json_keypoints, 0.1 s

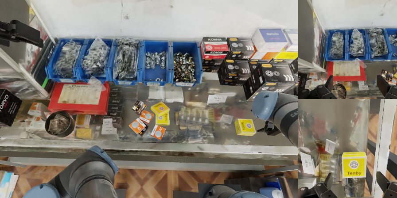R 317 -440 87, 0 14 -99, -100 -1 0, 88. L 376 321 432, 48 -3 -87, -4 -100 1, 88. Camera 58 -10 734, 48 2 -88, 3 -100 -1
{"right": {"points": [317.0, -457.2, 205.5, 370.5, -439.9, 86.6, 263.0, -440.8, 86.8]}, "left": {"points": [318.0, 324.7, 537.2, 374.1, 267.6, 432.8, 378.2, 375.1, 431.7]}}

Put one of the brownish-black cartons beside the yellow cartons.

{"right": {"points": [354.5, -401.8, 205.7, 404.6, -380.9, 86.0, 298.0, -393.0, 87.3]}}
